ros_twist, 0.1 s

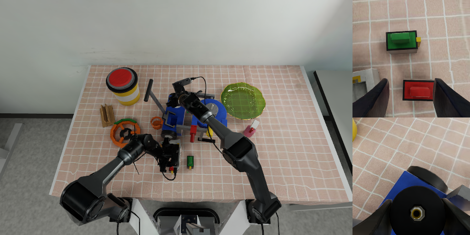R 502 56 129, 58 27 -77, 42 -91 0, 48. L 192 65 114, -4 -48 -88, -100 9 -1, 45. Camera -42 36 947, 47 2 -88, 1 -100 -2

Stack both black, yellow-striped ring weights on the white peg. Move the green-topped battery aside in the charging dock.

right_twist: {linear: {x: 0.000, y: 0.000, z: 0.000}, angular: {x: 0.00, y: 0.00, z: 0.00}}
right_gripper: {position: 0.005}
left_twist: {linear: {x: -0.007, y: 0.022, z: -0.020}, angular: {x: 0.05, y: -0.02, z: -0.03}}
left_gripper: {position: 0.046}
